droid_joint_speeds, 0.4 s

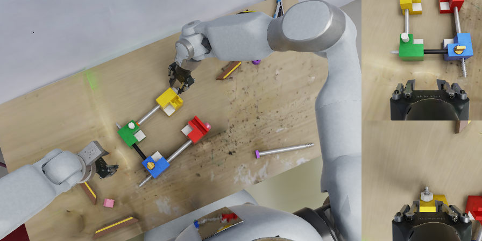R joints 18 70 -105 69 -137 6 40, 493 -99 51, -8 26 -96, -95 -30 0, 33. L joints -29 -39 117 -108 -63 22 8, 354 184 83, 8 -31 -95, -97 -25 0, 49. Camera 145 41 1239, 20 -9 -98, -42 -91 0

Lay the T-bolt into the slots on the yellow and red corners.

[0.18, -0.26, 0.02, 0.44, -0.03, 0.24, -0.06, 0.62, -0.09, 0.20, 0.20, -0.21, 0.34, -0.02, 0.02, 0.51]
